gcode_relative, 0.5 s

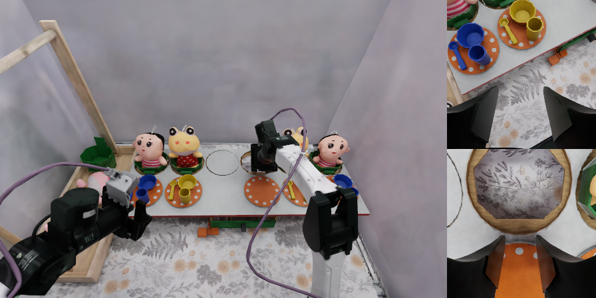R 481 -194 142, 53 0 -85, 1 -100 0, 41. L 233 187 258, 77 -39 -50, -45 -89 1, 64. Camera -68 -24 810, 70 -3 -71, -1 -100 3

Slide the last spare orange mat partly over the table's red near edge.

T1 G91 G1 X-0.2 Y0.3 Z-0.4 A0.0 B0.1 C0.0 S39.6
T2 G91 G1 X0.0 Y0.0 Z0.0 A0.0 B0.0 C0.0 S64.2
